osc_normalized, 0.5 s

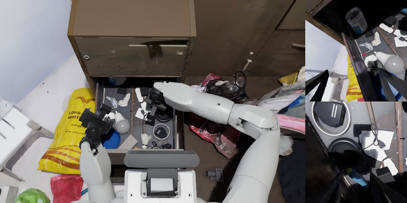R 543 -10 134, 4 -1 -100, 34 94 0, 49. L 445 259 265, 77 2 -64, -32 -85 -42, 89. Camera 24 30 1418, 39 -1 -92, 1 -100 1

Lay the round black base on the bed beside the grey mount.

[0.031, 0.015, -0.023, -0.002, 0.002, 0.003, -0.10, 0.000, 0.000, 0.000, 0.000, 0.000, 0.000, -0.98]
